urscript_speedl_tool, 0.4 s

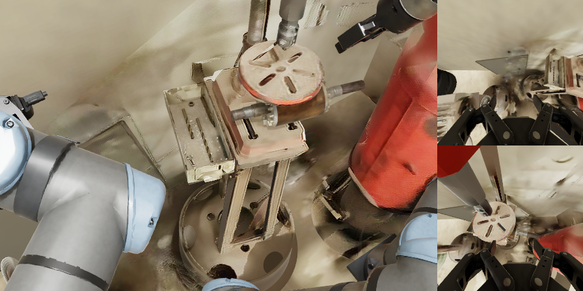R 278 519 636, -28 87 42, 85 2 52, 87. L -269 526 300, -25 88 40, 84 -1 54, 88. Camera 907, 0 81 58, 100 0 0

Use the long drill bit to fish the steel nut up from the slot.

speedl(in_tool([-0.053, -0.081, 0.015, -0.04, -0.06, 0.70]), a=5) # right
rq_move(32) # right
speedl(in_tool([0.000, 0.000, 0.000, 0.00, 0.00, 0.00]), a=5) # left
rq_move(2) # left
